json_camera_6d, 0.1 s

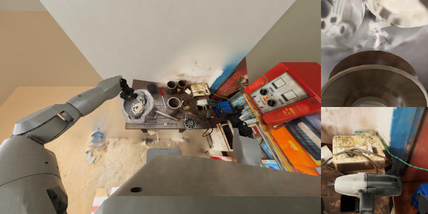R 521 10 712, 3 -69 72, 100 1 -3, 89. L -289 -90 837, -1 44 90, -45 80 -39, 74. Base. Camera 924, 0 -44 -90
{"right": {"position": [0.521, 0.010, 0.712], "rotation": [-0.014, -0.723, -0.691, 1.000, 0.007, -0.028], "gripper": 0.089}, "left": {"position": [-0.289, -0.090, 0.837], "rotation": [0.891, 0.413, -0.190, -0.454, 0.800, -0.392], "gripper": 0.074}, "base": [0.000, 0.000, 0.000]}

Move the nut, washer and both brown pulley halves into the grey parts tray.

{"right": {"position": [0.521, 0.010, 0.712], "rotation": [-0.013, -0.724, -0.690, 1.000, 0.009, -0.028], "gripper": 0.089}, "left": {"position": [-0.289, -0.085, 0.843], "rotation": [0.898, 0.406, -0.169, -0.439, 0.816, -0.377], "gripper": 0.058}, "base": [0.000, 0.000, 0.000]}
